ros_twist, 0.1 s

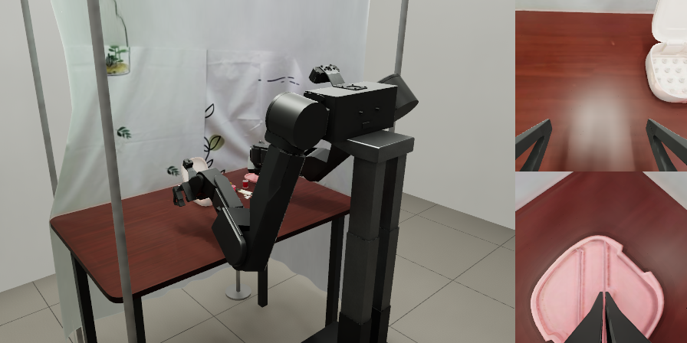R 614 -209 18, 43 -41 -81, -69 -72 0, 2. L 465 245 85, 76 0 -64, 0 -100 0, 96. Camera -768 982 699, 72 -61 -34, -65 -76 0

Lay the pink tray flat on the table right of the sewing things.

right_twist: {linear: {x: 0.002, y: 0.012, z: 0.003}, angular: {x: -0.01, y: 0.02, z: 0.05}}
right_gripper: {position: 0.000}
left_twist: {linear: {x: 0.000, y: 0.000, z: 0.000}, angular: {x: 0.00, y: 0.00, z: 0.00}}
left_gripper: {position: 0.100}
